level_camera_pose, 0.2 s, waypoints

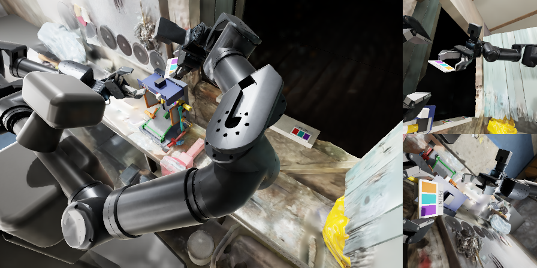R -85 405 626, -55 67 50, 17 -50 85, 69. L -222 477 637, 92 -35 -16, 34 94 -6, 83. Camera 824, 0 77 64, 100 0 0
R479601407445567550517450585069 L445619409592465484534594494083

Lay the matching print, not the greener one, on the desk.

R479601407445567550517450585054 L448615407593495464520591537084
